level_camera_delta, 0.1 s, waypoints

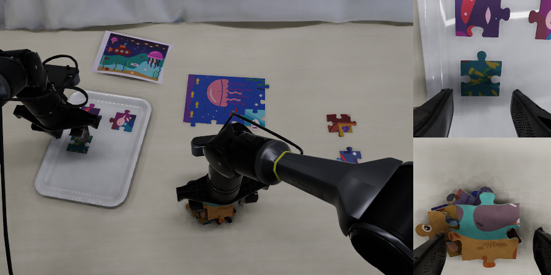R 26 717 239, -3 100 -3, 99 4 15, 72. L -279 697 380, 7 100 3, 98 -6 -18, 53. Camera 754, 0 88 47, 100 0 0

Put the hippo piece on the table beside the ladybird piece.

R494497501501498503501 L500500500500499501499
